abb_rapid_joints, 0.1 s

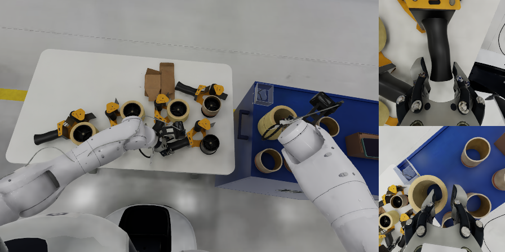R joints -64 19 52 -103 46 39 5, 394 -643 285, 48 -47 -74, -74 -68 -5, 36. L joints 33 -103 -22 -45 52 -25 -48, 375 -201 39, -1 -52 -85, -97 -21 14, 54. Camera 154 -205 934, 34 -8 -94, -3 -100 8
T_ROB_R: MoveAbsJ [-64.1,18.6,51.8,-102.6,46.1,39.2,5.2], vmax, fine, tool0;
T_ROB_R: g_MoveTo 35.8;
T_ROB_L: MoveAbsJ [32.8,-102.7,-22.0,-44.7,52.0,-24.6,-48.4], vmax, fine, tool0;
T_ROB_L: g_MoveTo 54.1;

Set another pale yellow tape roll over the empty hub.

T_ROB_R: MoveAbsJ [-65.0,16.4,51.1,-101.8,45.4,38.8,3.5], vmax, fine, tool0;
T_ROB_L: g_MoveTo 13.1;
